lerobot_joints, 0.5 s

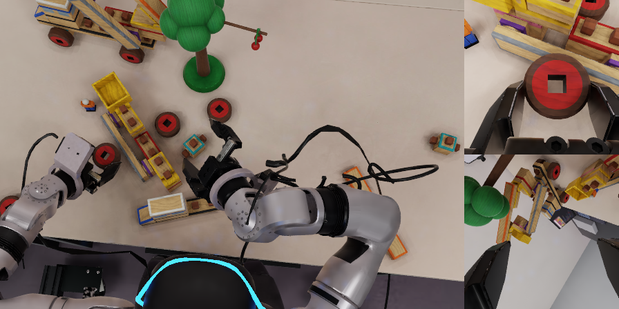R joints -93 -45 39 -34 -65 -68 58, 278 34 233, 72 50 -48, -69 47 -54, 74. L joints -12 95 -31 -10 -79 8 -16, 289 234 53, 65 -37 -66, -47 -88 2, 51. Camera 75 -31 917, 27 2 -96, 9 -100 0
{"right_j1.pos": -92.7, "right_j2.pos": -45.2, "right_j3.pos": 39.2, "right_j4.pos": -34.0, "right_j5.pos": -65.4, "right_j6.pos": -68.3, "right_j7.pos": 57.9, "right_grip.pos": 85, "left_j1.pos": -12.1, "left_j2.pos": 95.4, "left_j3.pos": -31.5, "left_j4.pos": -9.6, "left_j5.pos": -78.7, "left_j6.pos": 8.3, "left_j7.pos": -16.0, "left_grip.pos": 59}

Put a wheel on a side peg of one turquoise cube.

{"right_j1.pos": -79.5, "right_j2.pos": -49.4, "right_j3.pos": 28.3, "right_j4.pos": -35.0, "right_j5.pos": -67.5, "right_j6.pos": -62.5, "right_j7.pos": 47.6, "right_grip.pos": 86, "left_j1.pos": -10.6, "left_j2.pos": 95.0, "left_j3.pos": -28.2, "left_j4.pos": -16.0, "left_j5.pos": -81.5, "left_j6.pos": -1.8, "left_j7.pos": -21.0, "left_grip.pos": 13}
